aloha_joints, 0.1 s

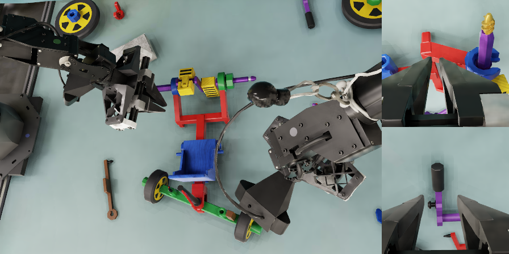R joints 19 1 39 -6 65 -30, -56 -229 60, 19 -21 -96, 63 77 -4, 31. L joints 10 4 34 -17 28 -153, 44 66 74, -4 -40 -91, 100 -7 -1, 6. Camera -244 -205 707, 34 29 -89, 10 -96 -27
[0.167, 0.072, 0.595, -0.297, 0.497, -2.674, 0.09, 0.336, 0.019, 0.673, -0.108, 1.141, -0.518, 0.46]

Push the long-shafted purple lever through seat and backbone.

[0.172, 0.100, 0.608, -0.334, 0.471, -2.645, 0.08, 0.335, 0.034, 0.677, -0.101, 1.145, -0.521, 0.46]
